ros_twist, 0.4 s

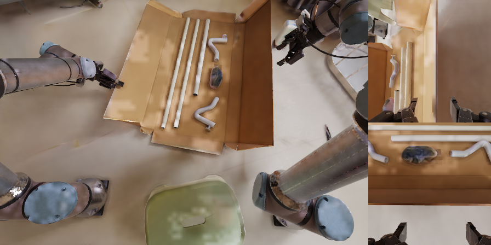R 637 -394 161, 5 42 -91, 99 -13 -1, 86. L 511 354 74, -18 -81 -55, 7 55 -83, 50. Camera 76 1 756, 35 4 -94, 5 -100 -2

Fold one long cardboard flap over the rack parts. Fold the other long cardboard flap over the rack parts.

right_twist: {linear: {x: 0.000, y: 0.000, z: 0.000}, angular: {x: 0.00, y: 0.00, z: 0.00}}
right_gripper: {position: 0.087}
left_twist: {linear: {x: 0.001, y: 0.000, z: 0.000}, angular: {x: 0.00, y: 0.00, z: 0.00}}
left_gripper: {position: 0.050}
